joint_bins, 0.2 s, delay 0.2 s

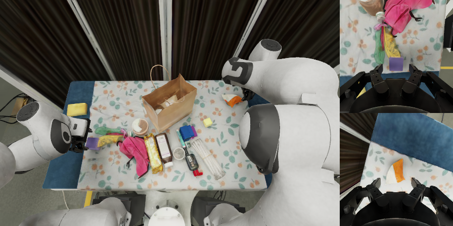R joints 6 26 -15 -117 11 142 5, 593 -338 97, 0 0 -100, -91 -41 0, 85. L joints 6 -12 21 -166 -1 153 72, 309 380 108, 0 -9 -100, -100 -1 0, 72. Camera 121 -23 901, 39 4 -92, 5 -100 -2

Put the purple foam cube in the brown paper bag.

129 128 127 128 128 128 128 255 128 128 128 128 128 128 128 218
